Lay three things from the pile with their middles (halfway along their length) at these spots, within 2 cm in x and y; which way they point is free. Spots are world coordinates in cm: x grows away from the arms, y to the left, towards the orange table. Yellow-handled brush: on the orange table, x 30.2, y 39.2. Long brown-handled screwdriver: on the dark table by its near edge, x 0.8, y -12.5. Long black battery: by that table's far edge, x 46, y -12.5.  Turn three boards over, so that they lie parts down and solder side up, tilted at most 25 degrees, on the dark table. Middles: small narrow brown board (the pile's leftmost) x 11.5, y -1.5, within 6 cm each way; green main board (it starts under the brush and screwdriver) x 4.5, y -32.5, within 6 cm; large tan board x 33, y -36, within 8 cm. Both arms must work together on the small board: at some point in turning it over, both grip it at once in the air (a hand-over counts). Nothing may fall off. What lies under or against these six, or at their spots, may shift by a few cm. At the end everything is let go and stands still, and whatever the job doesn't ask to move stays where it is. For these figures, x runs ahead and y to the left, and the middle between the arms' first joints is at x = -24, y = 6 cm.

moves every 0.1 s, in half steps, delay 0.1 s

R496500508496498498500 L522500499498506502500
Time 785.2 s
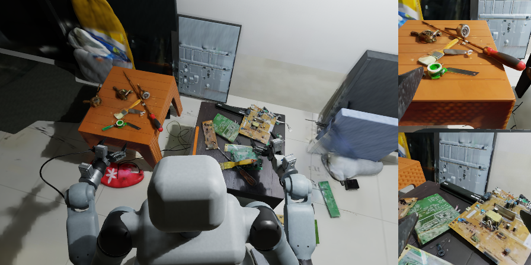C560 R573737391470527592595499531101e595746236 L409738383522526594597500477101e407750229

R491502516490496496500 L542498498496514504500
R484500533482492491493e593462566 L586496496492528506492e426454506
R476500545473490489493e658388586 L614498495490536508492e397436519
R474502551471488485489 L630500492488542511487
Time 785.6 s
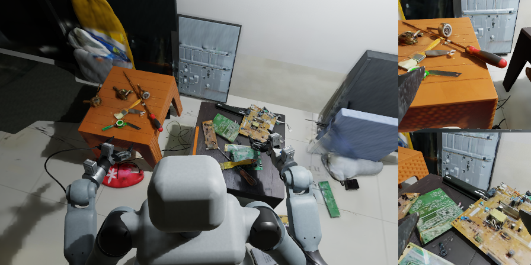C560 R570736395467537587594500535098e607739245 L421737383534530589593502464097e398745232

R476514549469488481493 L632500492486542511491
R478512551469490483490e600314631 L632494494488542511488e390436591
R480510551469490483493e565320635 L632492494490542510492e385414608
R485506553469490483490 L628500492489542513489
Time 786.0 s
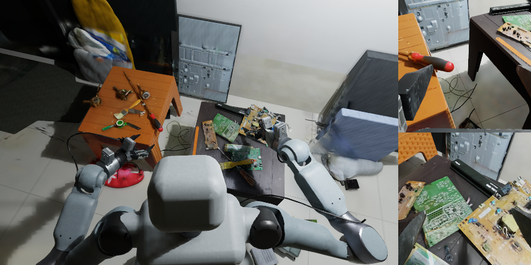C560 R563738405465558573590500544087e633704270 L448736381556541572578504437083e377732247

R487506555471490483493 L628502492489540513493
R496502544479494487494 L624504492489538513489
R499502530486496493500 L624508488491538514492e474446667
R503506512492498496500 L630510488491538516489e493436681
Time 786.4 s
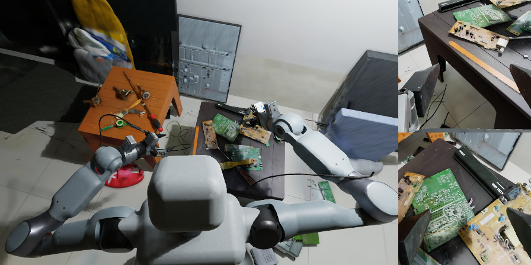C560 R560738414466573559587500550079e635675292 L474737379570550551558503418071e362717275

R504502506e492468508 L641514483489540519492e508410704
Re494470500 L653524479489540523489e529376725
L663534474487542529493e558360741
L665548470490542535490e590346746
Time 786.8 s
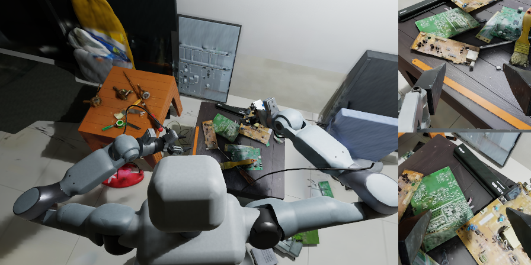C560 R560738415467575557586500550078e633668295 L495737377576555534541500409058e365707303

L659558470492538540493e621340734
Re492464500 L641564473496532540490e646350701
Re488456501 L615554480500524532493
R504500500 L603546483497516524491
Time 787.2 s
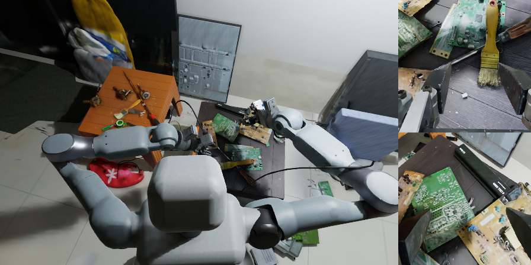C560 R559738415466575557586501550078e632665295 L526746370568572513518500402047e387684342

L609540477497516522493e652428583
Re490466500 L580530488499512516494e621436550
Re484454503 L552520497500508510500
R504502498 L520512503500502506500
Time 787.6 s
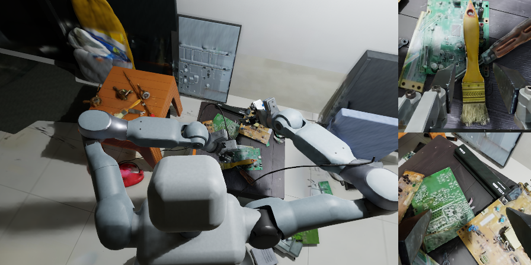C560 R559738415466575557586501550078e631660296 L546753365559581504507500400039e412673357

R504504498 L508504500e514486503
Le504488500
hold
hold
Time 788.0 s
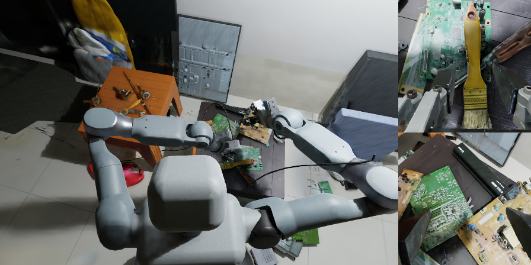C560 R560739415467575557587500550078e630657296 L547754365557582504507500400038e417671359

hold
L508510500
L516520501500502500500
L528542501e545488510
L538558502498504500500e559488513
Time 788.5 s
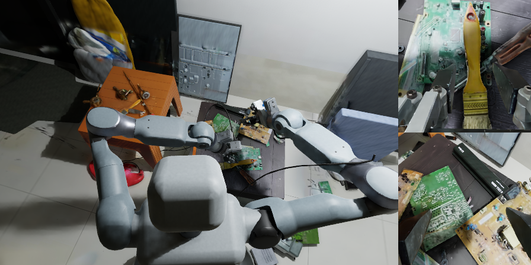C560 R560739415467575557587500550078e630657296 L550757365558581503506500400038e420671360

L530554505
L525542511
L518528505e532492504
L510520502e526480501
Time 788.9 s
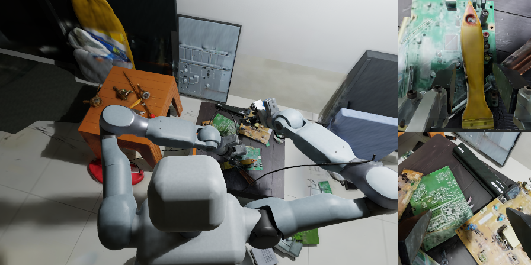C560 R560739415467575557586500550078e630657296 L557766365558582502504499400038e429671362

L500508504502500502462
L500504502502500500462
L500500502500500500475
L500500500500500500477e508482498
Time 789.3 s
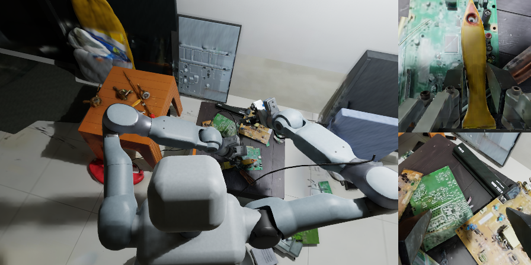C560 R560739415467575557586500550078e630657296 L558768366558582502504500400024e432669362

L500500500500500500477e508482498
L498502500502500500477
hold
hold
